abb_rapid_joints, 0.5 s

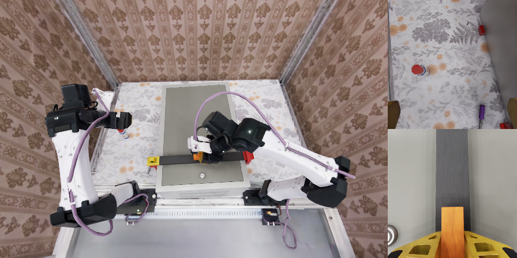R joints 59 78 82 -66 -17 -29, 117 -9 245, -2 54 -84, 100 5 1, 16. L joints 10 67 89 -78 13 17, 258 330 305, 58 -8 -81, -13 -99 0, 92. Camera -108 3 845, 50 3 -87, 0 -100 -3
T_ROB_R: MoveAbsJ [58.6,77.8,82.4,-66.1,-16.7,-29.0], vmax, fine, tool0;
T_ROB_R: g_MoveTo 15.9;
T_ROB_L: MoveAbsJ [10.5,66.9,89.1,-77.7,12.6,17.4], vmax, fine, tool0;
T_ROB_L: g_MoveTo 91.9;

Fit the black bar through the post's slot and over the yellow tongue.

T_ROB_R: MoveAbsJ [58.8,77.9,82.5,-65.8,-16.3,-28.9], vmax, fine, tool0;
T_ROB_R: g_MoveTo 36.0;
T_ROB_L: g_MoveTo 92.6;
